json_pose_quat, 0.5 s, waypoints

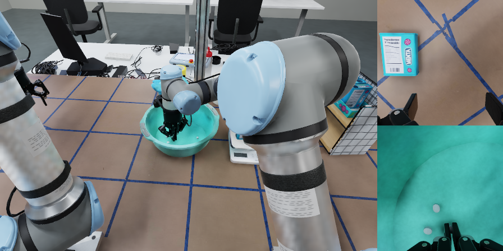R 529 85 19, -1 0 -100, 61 -79 -1, 8. L 502 633 154, 0 1 -100, 77 -64 0, 87. Camera -111 -18 674, 74 5 -67, 7 -100 1
{"right": {"position": [0.529, 0.085, 0.019], "rotation": [0.001, -0.946, -0.324, 0.005], "gripper": 0.008}, "left": {"position": [0.502, 0.633, 0.154], "rotation": [0.002, -0.906, -0.424, -0.003], "gripper": 0.087}}

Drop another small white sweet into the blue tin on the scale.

{"right": {"position": [0.535, 0.001, 0.140], "rotation": [0.001, -0.968, -0.252, 0.002], "gripper": 0.000}, "left": {"rotation": [0.001, -0.906, -0.424, -0.002], "gripper": 0.088}}
